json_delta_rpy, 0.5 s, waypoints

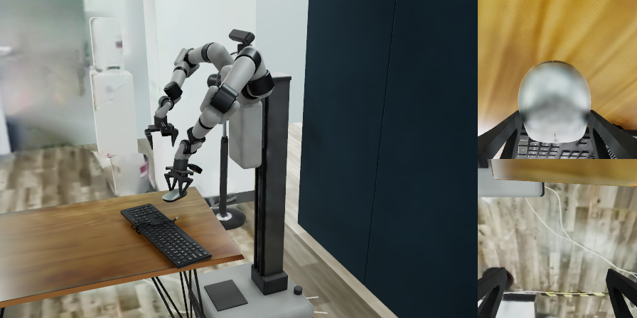R 343 -179 185, -1 0 -100, 100 0 -1, 89. L 353 68 71, 22 11 -97, -43 90 0, 58. Base. Camera 774 1717 822, -36 -87 -34, -92 39 0

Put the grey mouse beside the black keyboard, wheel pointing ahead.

{"left": {"position": {"x": 149.3, "y": -43.0, "z": 7.5}, "rotation": {"roll": 1.0, "pitch": 0.0, "yaw": -20.0}, "grip": 0.53}}
